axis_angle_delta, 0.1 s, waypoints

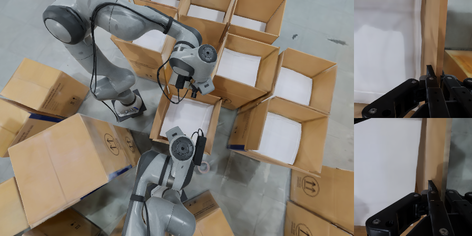R 188 -103 471, 0 -1 -100, -66 -75 1, 6. L 405 144 474, -1 0 -100, 67 75 0, 6. Camera 184 -78 1204, 8 17 -98, 90 -44 0

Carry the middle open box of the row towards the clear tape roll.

right position: 0.3 -1.5 0.3; rotation: 0.94 -0.34 0.00 0.6; gripper: 0.0
left position: 0.5 -1.6 0.0; rotation: -0.80 -0.60 -0.04 0.7; gripper: 0.0
